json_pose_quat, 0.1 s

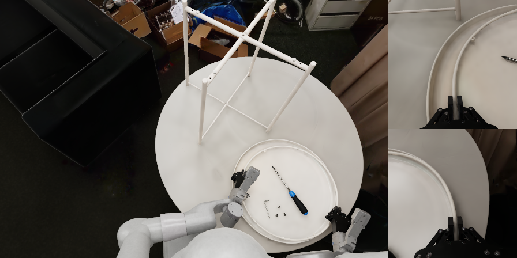R 153 -540 61, 71 -45 -55, -51 -86 5, 6. L 352 -200 22, 70 -42 -57, -56 -83 -8, 7. Camera 128 49 1113, 39 -4 -92, -11 -99 0
{"right": {"position": [0.153, -0.540, 0.061], "rotation": [0.147, 0.852, -0.218, 0.452], "gripper": 0.006}, "left": {"position": [0.352, -0.200, 0.022], "rotation": [0.102, 0.843, -0.275, 0.451], "gripper": 0.007}}

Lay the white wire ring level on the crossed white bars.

{"right": {"position": [0.181, -0.539, 0.075], "rotation": [0.133, 0.858, -0.192, 0.457], "gripper": 0.000}, "left": {"position": [0.362, -0.187, 0.060], "rotation": [0.089, 0.850, -0.243, 0.460], "gripper": 0.000}}
